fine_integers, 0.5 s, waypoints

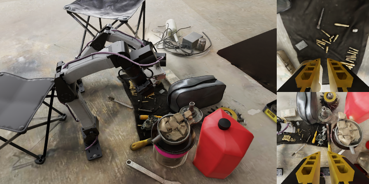R 276 -270 302, 46 1 -89, 2 -100 0, 16. L 401 13 53, 4 -10 -99, -100 8 -5, 16. Camera 2 -897 967, 24 67 -70, 94 -34 0
27591,-27039,30171,-30486,-368,-7340,1597,40119,1304,5271,21010,-22772,1524,1611

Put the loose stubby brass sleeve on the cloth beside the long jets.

27587,-27037,30171,-30486,-369,-7338,1571,39734,1013,4390,20367,-23210,632,1519
